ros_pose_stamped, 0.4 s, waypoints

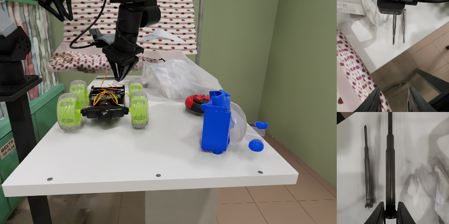R 293 217 48, -20 34 -92, 62 77 15, 14. L 140 315 206, 45 -19 -87, -57 -81 -12, 28. Camera 332 -467 195, 14 92 -36, 99 -14 3
right_pose: {position: {x: 0.2934, y: 0.2170, z: 0.0478}, orientation: {x: -0.314, y: -0.928, z: -0.132, w: 0.150}}
right_gripper: {position: 0.0141}
left_pose: {position: {x: 0.1398, y: 0.3145, z: 0.2056}, orientation: {x: 0.917, y: -0.306, z: 0.255, w: 0.020}}
left_gripper: {position: 0.0280}

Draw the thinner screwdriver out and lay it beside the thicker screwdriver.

right_pose: {position: {x: 0.2987, y: 0.2215, z: 0.0268}, orientation: {x: -0.306, y: -0.934, z: -0.132, w: 0.130}}
right_gripper: {position: 0.0000}
left_pose: {position: {x: 0.1398, y: 0.3144, z: 0.2056}, orientation: {x: 0.917, y: -0.306, z: 0.255, w: 0.021}}
left_gripper: {position: 0.0282}
